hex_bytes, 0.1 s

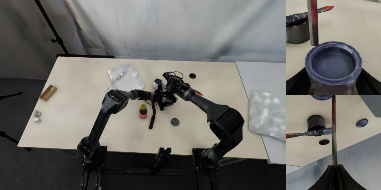R 199 720 522, 32 73 61, -80 -14 59, 6. L 182 904 506, 94 33 8, 9 -1 -100, 57. Camera 931, 0 86 52, 100 0 0

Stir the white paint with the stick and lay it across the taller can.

8188007F38037FB7E3FFF800800800800800800D77
